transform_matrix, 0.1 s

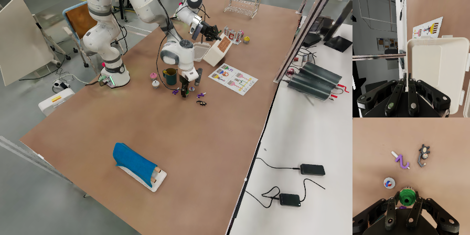R 485 -434 23, 0 0 -100, 29 -96 0, 53. L 512 19 167, 91 3 -41, -41 0 -91, 7. Camera 861 -1148 858, -32 50 -81, 86 50 -3
right matrix: 0.957 0.290 -0.002 0.485 0.290 -0.957 -0.001 -0.434 -0.002 0.000 -1.000 0.023; gripper: 0.053
left matrix: 0.031 -0.407 0.913 0.512 -0.999 0.000 0.034 0.019 -0.014 -0.914 -0.406 0.167; gripper: 0.007

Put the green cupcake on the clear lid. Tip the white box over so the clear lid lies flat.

right matrix: 0.957 0.290 -0.004 0.485 0.290 -0.957 -0.001 -0.434 -0.004 0.000 -1.000 0.022
left matrix: 0.030 -0.369 0.929 0.512 -1.000 -0.015 0.027 0.024 0.004 -0.929 -0.370 0.163; gripper: 0.000
